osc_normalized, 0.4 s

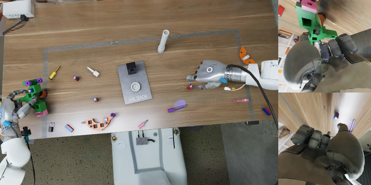R 484 -241 113, 2 3 -100, -68 -73 -4, 37, tips -56 -138 236, -56 -184 236, -27 -142 136, -6 -143 132, 16 -145 128. L 513 495 109, 55 -38 -75, 52 85 -5, 32, tips -48 149 226, -49 191 228, -21 153 128, -1 156 123, 20 157 118. Camera 347 29 888, 16 -2 -99, -11 -99 0

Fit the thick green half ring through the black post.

[0.000, 0.000, 0.000, 0.000, 0.000, 0.000, 0.24, 0.000, 0.000, 0.000, 0.000, 0.000, 0.000, 0.000, 0.000, 0.000, 0.000, 0.000, 0.000, 0.000, 0.000, 0.000, 0.003, -0.281, 0.097, -0.021, -0.164, -0.329, 0.60, 0.000, 0.000, 0.000, 0.000, 0.000, 0.000, 0.000, 0.000, 0.000, 0.000, 0.000, 0.000, 0.000, 0.000, 0.000]
